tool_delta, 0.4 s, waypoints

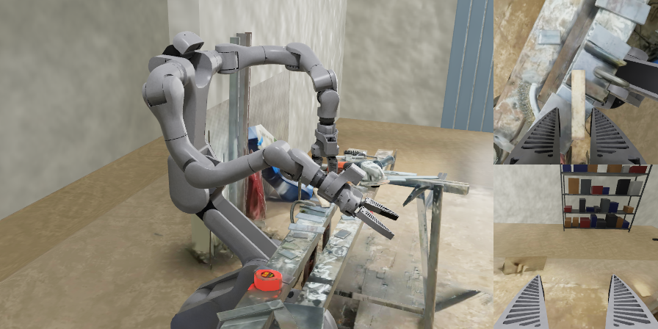R 425 678 1339, 83 45 -33, -36 -2 -93, 119. L 296 743 1825, 0 100 -1, -100 0 -9, 57. Base. Camera 818, 0 34 94, 100 0 0

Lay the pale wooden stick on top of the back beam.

R500500500500500500499 L499502499500498501499 B500500500
